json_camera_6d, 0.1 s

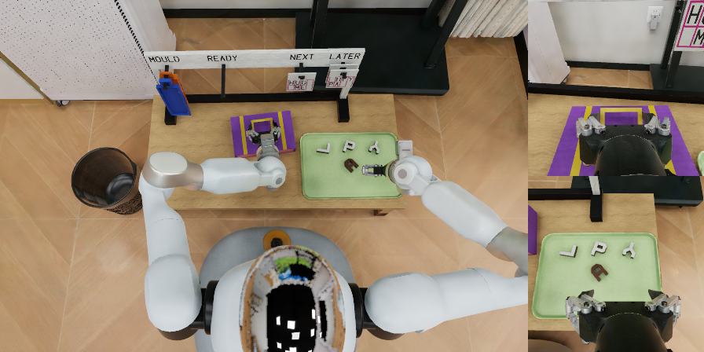R 394 -23 1287, 0 -6 100, 100 -1 0, 101. L -7 -201 1400, -10 -64 76, 99 -12 3, 80. Camera 1584, -1 -29 -96
{"right": {"position": [0.394, -0.023, 1.287], "rotation": [-0.006, -0.998, -0.056, 1.000, -0.005, -0.005], "gripper": 0.101}, "left": {"position": [-0.007, -0.201, 1.400], "rotation": [-0.070, -0.759, -0.647, 0.992, -0.119, 0.031], "gripper": 0.080}}

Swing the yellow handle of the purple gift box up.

{"right": {"position": [0.394, -0.024, 1.287], "rotation": [-0.005, -0.998, -0.055, 1.000, -0.004, -0.006], "gripper": 0.101}, "left": {"position": [-0.001, -0.189, 1.396], "rotation": [-0.049, -0.649, -0.760, 0.994, -0.106, 0.026], "gripper": 0.069}}
